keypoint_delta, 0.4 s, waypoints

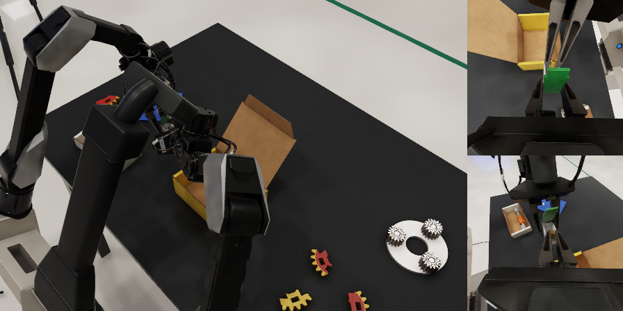R -147 791 762, -36 42 84, 92 -1 40, 9. L -163 817 787, 46 65 -60, -79 -1 -62, 27. Camera 964, 0 76 65, 100 0 0

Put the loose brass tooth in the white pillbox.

R498508508510501504493501497 L500500500521500516479500484
